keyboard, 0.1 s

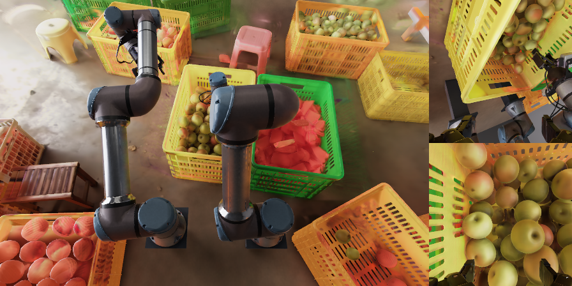R 87 1024 726, 20 98 -5, -96 21 16, 82. L -261 807 815, 55 49 -67, 83 -44 36, 87. Camera 1305, 1 86 51, 100 -2 0

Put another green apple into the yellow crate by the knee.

R> a3 f6 s2 x1
